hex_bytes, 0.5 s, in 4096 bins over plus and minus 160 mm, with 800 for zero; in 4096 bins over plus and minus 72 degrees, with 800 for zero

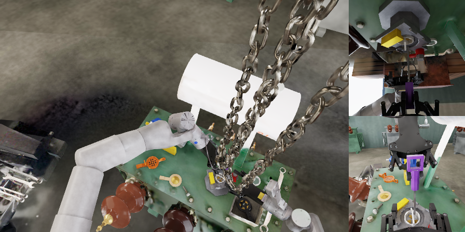R 229 959 288, -78 14 61, 62 0 78, 59. L 189 909 324, 64 65 -40, 54 -1 84, 14. Camera 1107, 0 86 52, 100 0 0

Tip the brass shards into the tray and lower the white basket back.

8008008008008008002325628185C37FE7FE801FFF
